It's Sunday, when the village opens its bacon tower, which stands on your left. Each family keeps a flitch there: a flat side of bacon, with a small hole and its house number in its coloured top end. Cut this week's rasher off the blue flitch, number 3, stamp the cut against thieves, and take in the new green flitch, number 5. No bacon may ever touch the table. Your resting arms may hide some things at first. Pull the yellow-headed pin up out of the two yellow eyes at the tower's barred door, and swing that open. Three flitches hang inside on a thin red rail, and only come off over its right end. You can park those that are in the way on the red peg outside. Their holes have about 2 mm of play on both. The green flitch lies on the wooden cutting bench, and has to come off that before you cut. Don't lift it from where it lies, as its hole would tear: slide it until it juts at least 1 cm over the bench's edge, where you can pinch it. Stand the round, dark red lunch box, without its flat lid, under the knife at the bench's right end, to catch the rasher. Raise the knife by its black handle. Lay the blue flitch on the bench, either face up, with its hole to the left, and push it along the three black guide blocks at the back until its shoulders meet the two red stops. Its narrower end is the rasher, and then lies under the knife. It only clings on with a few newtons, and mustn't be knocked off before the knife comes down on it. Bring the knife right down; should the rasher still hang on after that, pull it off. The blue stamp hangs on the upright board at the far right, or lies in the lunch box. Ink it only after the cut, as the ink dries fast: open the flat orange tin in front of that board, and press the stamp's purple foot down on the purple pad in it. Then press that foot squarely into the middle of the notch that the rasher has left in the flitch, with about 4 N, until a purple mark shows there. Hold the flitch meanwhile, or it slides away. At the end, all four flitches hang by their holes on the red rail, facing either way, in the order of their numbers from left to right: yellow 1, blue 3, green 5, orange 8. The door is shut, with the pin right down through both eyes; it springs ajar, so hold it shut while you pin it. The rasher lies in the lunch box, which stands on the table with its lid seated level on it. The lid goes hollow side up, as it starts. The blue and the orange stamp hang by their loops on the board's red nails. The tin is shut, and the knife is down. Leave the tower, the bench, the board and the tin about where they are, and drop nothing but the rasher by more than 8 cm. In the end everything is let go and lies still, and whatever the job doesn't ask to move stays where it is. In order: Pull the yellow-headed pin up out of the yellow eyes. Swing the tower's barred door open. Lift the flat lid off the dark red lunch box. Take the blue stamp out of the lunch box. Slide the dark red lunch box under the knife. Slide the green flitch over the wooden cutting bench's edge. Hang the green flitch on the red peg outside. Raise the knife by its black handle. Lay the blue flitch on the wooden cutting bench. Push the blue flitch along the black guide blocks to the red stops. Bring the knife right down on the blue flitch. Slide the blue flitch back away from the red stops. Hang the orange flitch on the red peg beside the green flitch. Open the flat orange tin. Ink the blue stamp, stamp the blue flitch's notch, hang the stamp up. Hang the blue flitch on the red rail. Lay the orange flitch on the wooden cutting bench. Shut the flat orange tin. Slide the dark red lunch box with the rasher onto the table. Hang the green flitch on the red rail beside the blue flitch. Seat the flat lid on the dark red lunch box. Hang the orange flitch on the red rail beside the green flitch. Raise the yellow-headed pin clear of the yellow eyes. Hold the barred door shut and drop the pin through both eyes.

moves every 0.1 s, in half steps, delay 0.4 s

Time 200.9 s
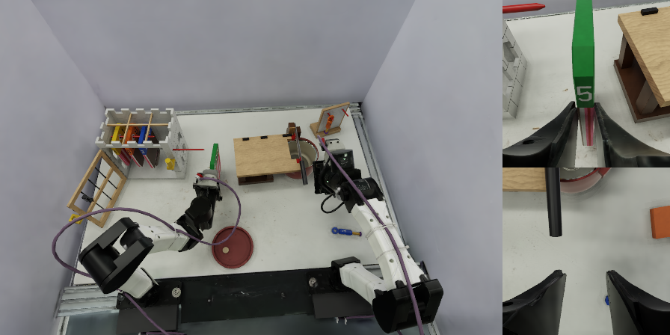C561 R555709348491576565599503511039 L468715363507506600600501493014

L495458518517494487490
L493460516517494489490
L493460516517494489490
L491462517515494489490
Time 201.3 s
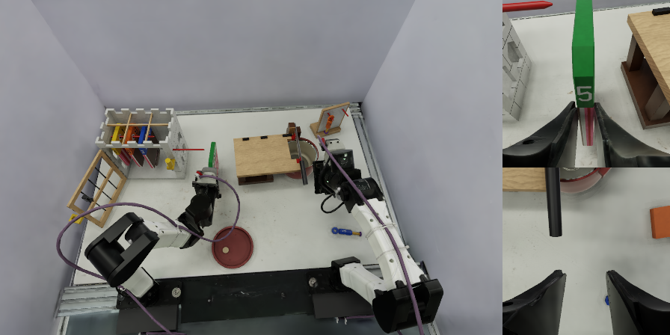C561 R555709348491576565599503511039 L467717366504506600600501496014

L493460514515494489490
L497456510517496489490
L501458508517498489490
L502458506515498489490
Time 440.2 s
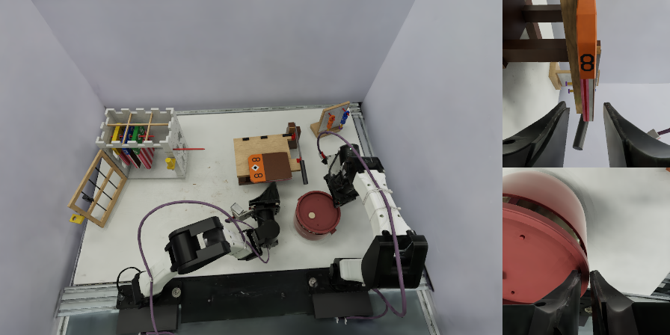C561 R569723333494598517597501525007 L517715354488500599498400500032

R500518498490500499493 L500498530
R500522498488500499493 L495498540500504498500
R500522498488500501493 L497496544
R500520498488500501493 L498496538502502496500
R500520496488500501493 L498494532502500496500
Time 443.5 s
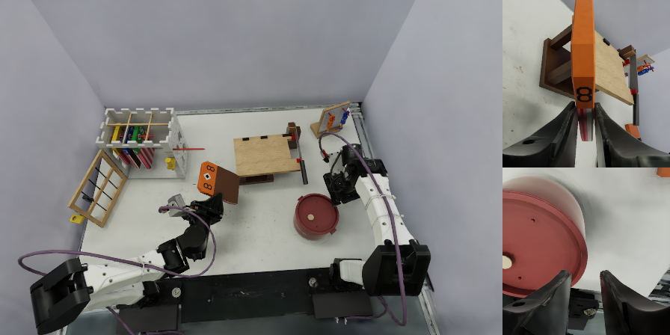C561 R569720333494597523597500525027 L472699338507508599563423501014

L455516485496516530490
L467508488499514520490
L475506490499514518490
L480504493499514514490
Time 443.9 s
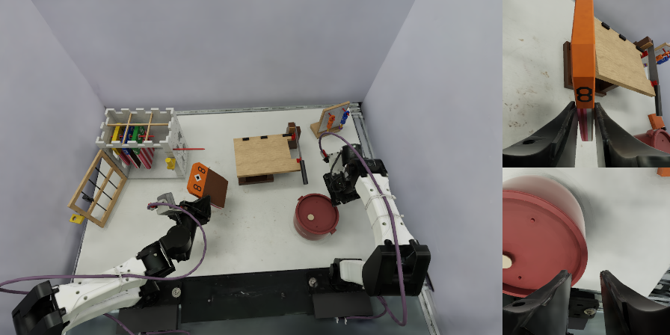C561 R569720333494597523597500525027 L464701336512513598576435499014

L480500493501512512490
L482490493504510506490
L488486495506510504490
L488488497506510504490
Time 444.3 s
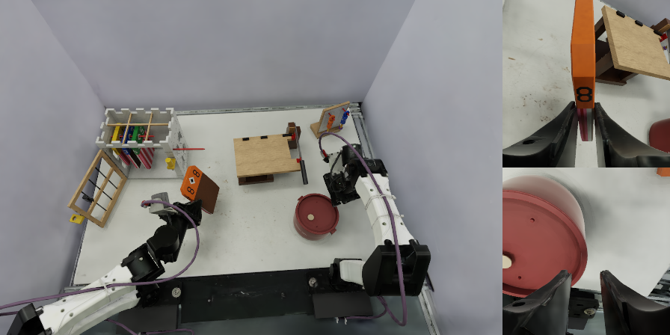C561 R569720333494597523597500525027 L458704334516518597584445497014

L488486499506508504490
L488484499506508502490
L496482500508506499490
L500478502508504495490
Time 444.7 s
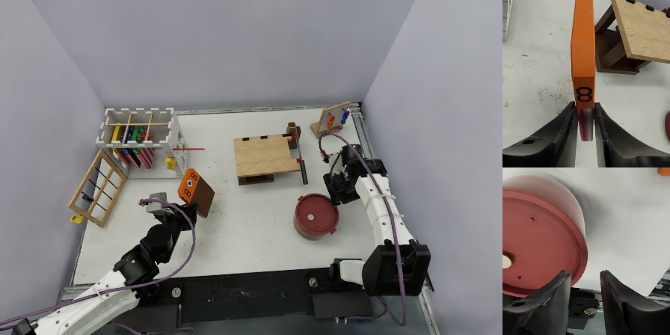C561 R569720333495597523597500525027 L454705333519521596587451494014

L506474504511502491490
L506472506511500491490
L503470508511498489490
L503470508511498489490
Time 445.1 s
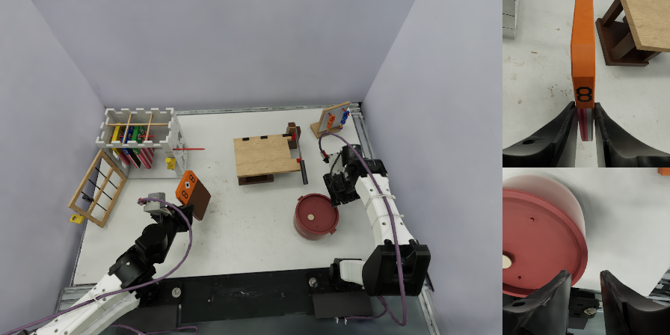C561 R569720333495597523597500525027 L452707331521524595589455491014

L503470508511498489490
L503470508511498489490
L503472508511498491490
L504478506508498493490
L502486504506498494490
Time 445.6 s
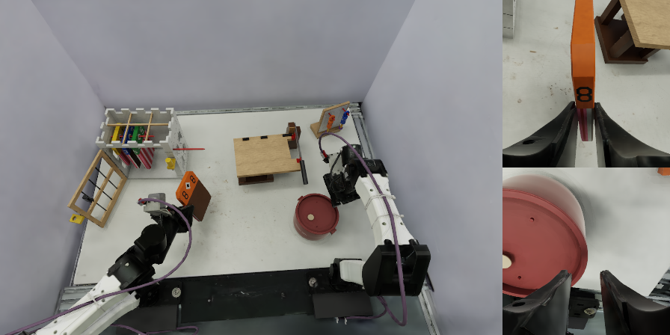C561 R569720333495597523597500525027 L452706331522523595589455491014

L500494502
hold
L498504500
L498504500
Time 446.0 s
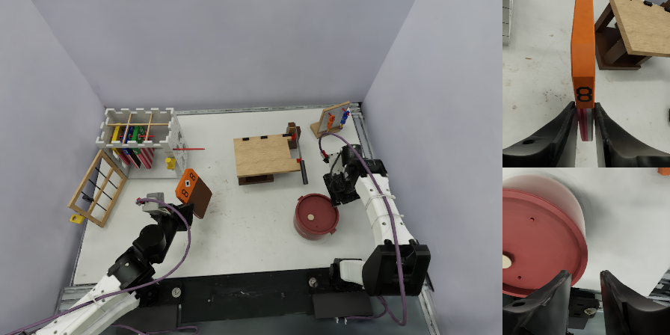C561 R569720333495597523597500525027 L453703332523519596587452489014

L498504500
hold
L474492498503506508490
L450484495507512514490
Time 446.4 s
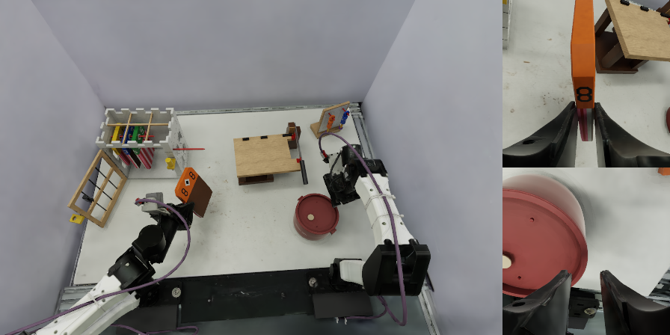C561 R569721333495597523597500525027 L453703332522518596587452489014

L432482498510516525490
L438488496510522533490
L456508499505528540490
L466524504499532546490
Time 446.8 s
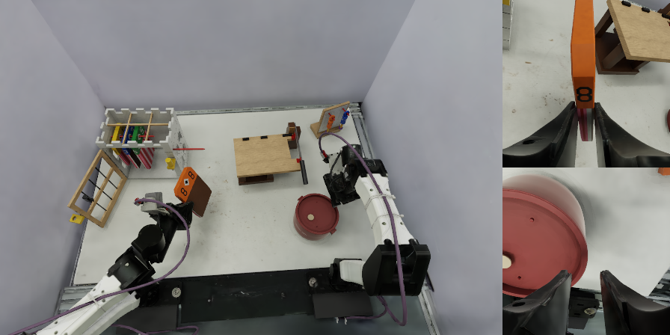C561 R569721333495597523597500525027 L449701334520516597587452490014

L467520510505534548490
L467518518509534553490
L462518526511532555490
L460514531513530555490
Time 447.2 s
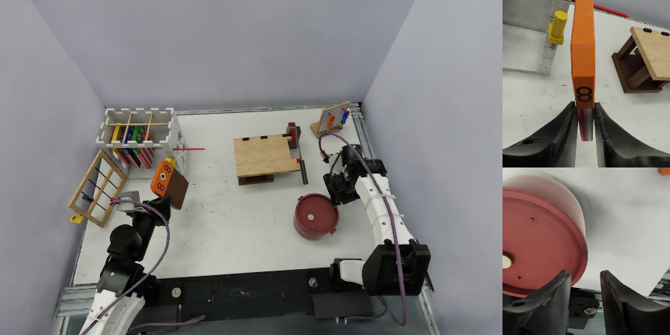C561 R569721333495597523597500525027 L433698336514510598593465490014

L464504530515526549490
L462496536516514537490
L455492541518504525490
L459488539517498517490
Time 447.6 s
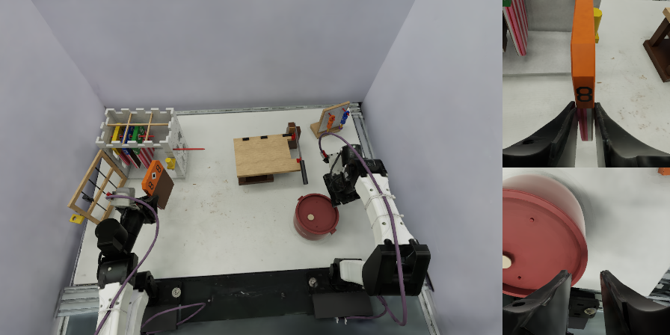C561 R569721333495597523597500525027 L422704339516516598598485487014

L473492544517500511490
L495492546518504507490
L507486551522506505490
L511480555522506503490
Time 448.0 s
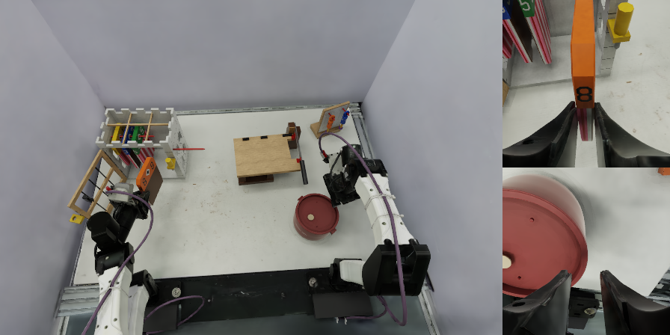C561 R569721333495597523597500525027 L413707345513515598599497487014

L517476555524506504490
L515474555524504502490
L515472555526502502490
L513472555526502500490
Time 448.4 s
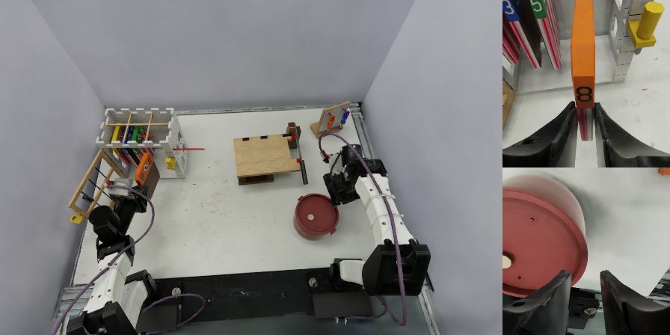C561 R569721333495597523597500525027 L412711352514513598599498487014

L512468557526502500490
L510464559526502500490
L510462563526502500490
L510460569526502502490
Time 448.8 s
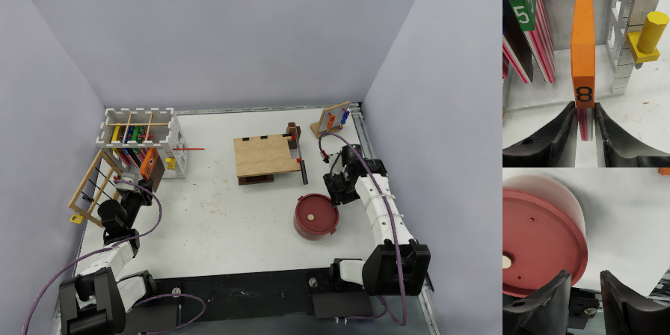C561 R569721333495597523597500525027 L414714359515509598599497485014

L511468571520502501490
L512480569512502501490
L513478571510502501490
L511476571508502501490
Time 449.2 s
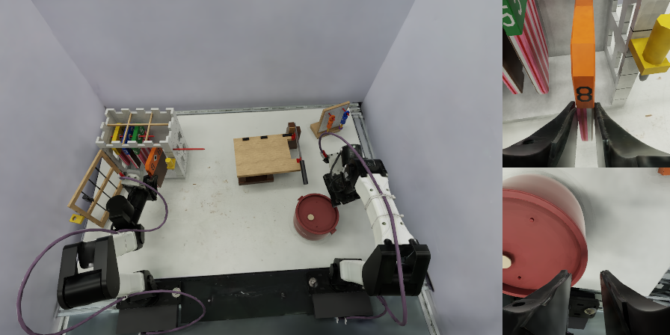C561 R569721333495597523597500525027 L416717366515506599599496485014

L509474553508502501490
L497472546508492501490
L487474539506484500490
L483478541504480500490
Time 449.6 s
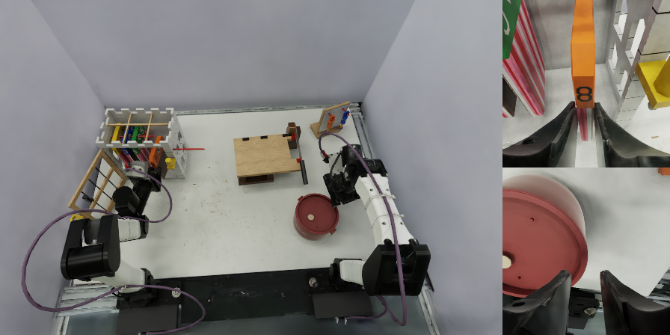C561 R569721333495597523597500525027 L417718375515504599599496485014

L482482537502480500490
L488486529502486500490
L492486524502490500490
L501486522
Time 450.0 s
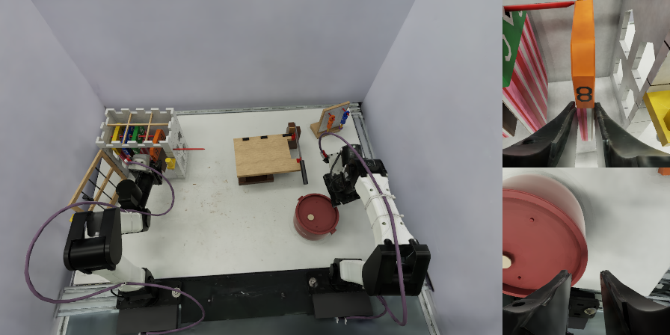C561 R569721333495597523597500525027 L417715380510501599599497490014

L505482522502498500490
L507480522
L507480520504500500490
L505484518
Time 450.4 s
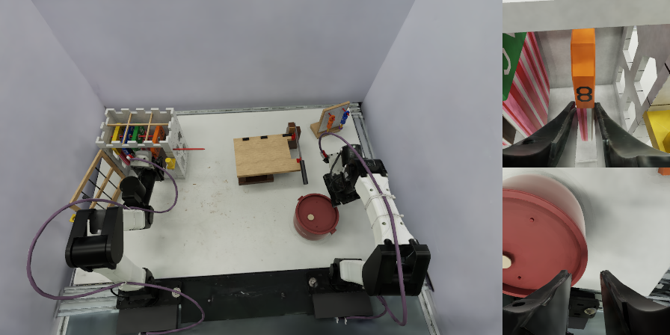C561 R569721333495597523597500525027 L417714382507501600600497493014

L505486516
L505486514
L505486514
L505486514
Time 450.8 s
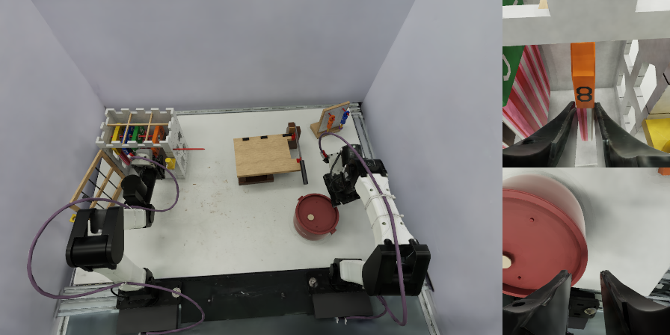C561 R569721333495597523597500525027 L418714383506501600600497494014

L505488514
L503494508
L504502502
L502506498
L502506498
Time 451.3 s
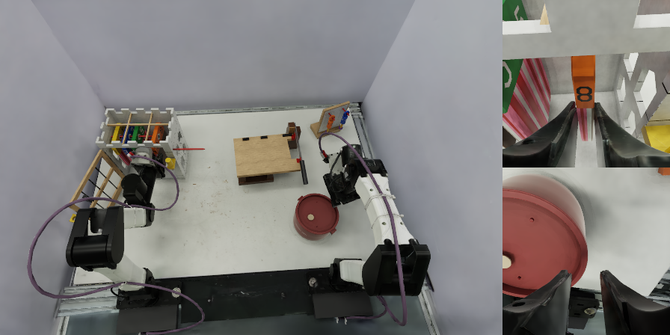C561 R569721333495597523597500525027 L418712385506498600600497494014

L502504498
hold
hold
hold
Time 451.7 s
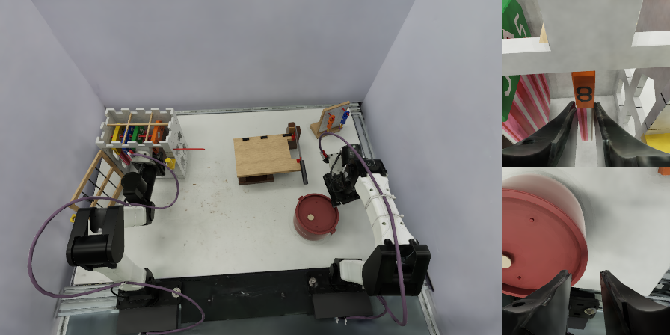C561 R569721333495597523597500525027 L418712385506499600600497494014

L500502494
L501502488
L501502488
L501502490
L499502490
L501502490
L501502490
L499502490
L501502490
L501498492
L500492496
L500486498
L500486500
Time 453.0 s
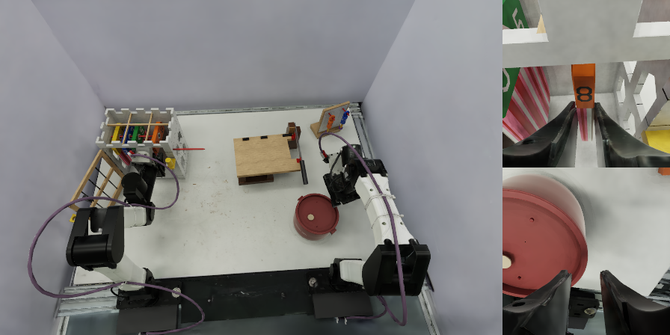C561 R569721333495597523597500525027 L418713384506501600600497494014

L500488500
L500492500
L500496500
L500496500
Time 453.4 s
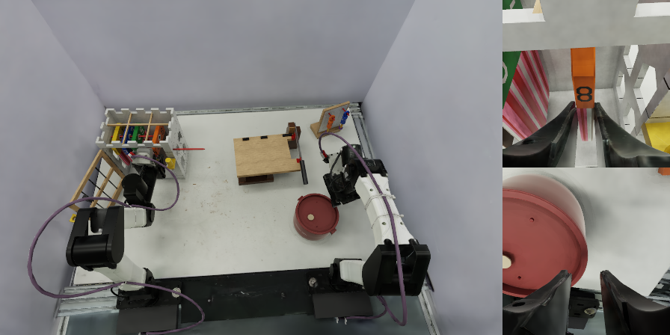C561 R569721333495597523597500525027 L418713384506501600600497494014

hold
hold
hold
hold
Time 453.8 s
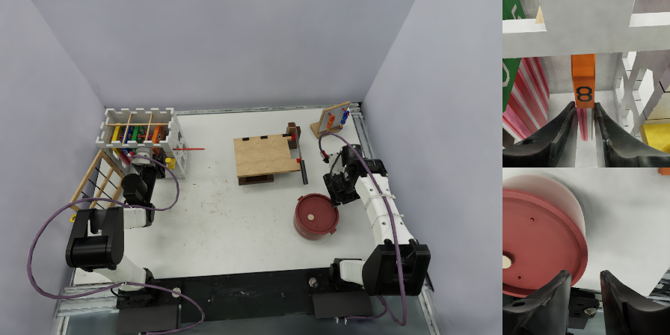C561 R569721333495597523597500525027 L418713384506500600600497494014

hold
hold
hold
hold
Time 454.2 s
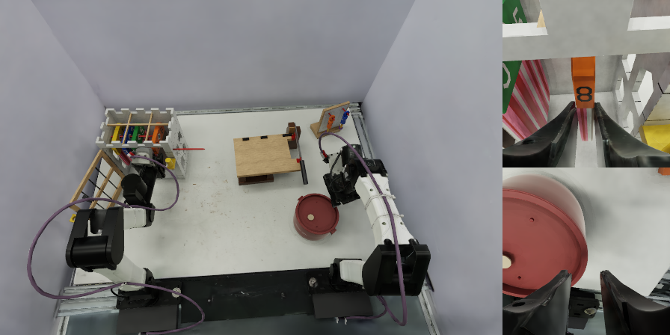C561 R569721333495597523597500525027 L418712384506499600600497494014

hold
L500498500
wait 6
L498502500
L496502500
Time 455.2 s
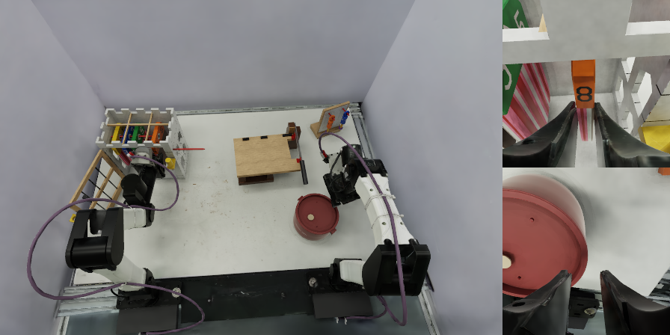C561 R569721333495597523597500525027 L418712384506499600600497494014

L492502499
L492502499
L492502499498498500490
L488502499
L488502499
L488504501
L484508501496494500490
L480510501494492500490
L474510500494490502490
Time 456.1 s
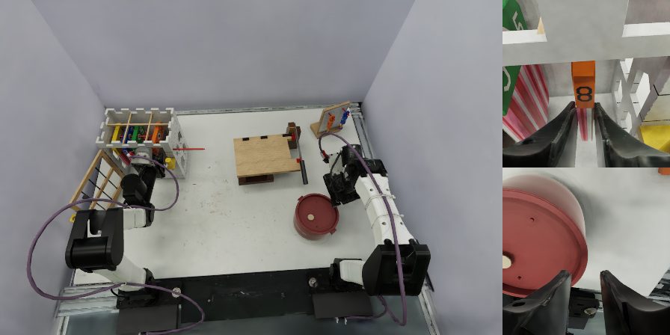C561 R569721333495597523597500525027 L418711384507498600600497493014

L468508500494488502490
L464504500496492502490
L464500500
L464500502
L468498502
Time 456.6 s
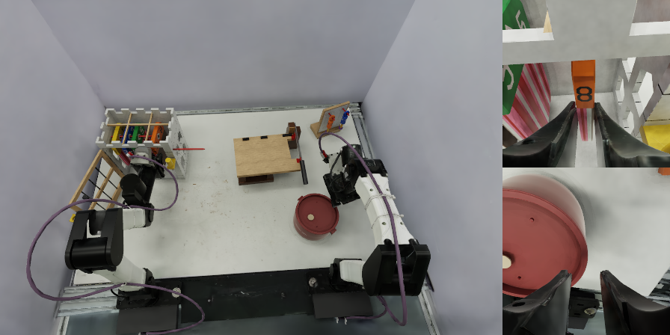C561 R569721333495597523597500525027 L417712383506499600600497494014

L464498504500492502490
L458500503500488502490
L458500503500486502490
L458500503500486502490
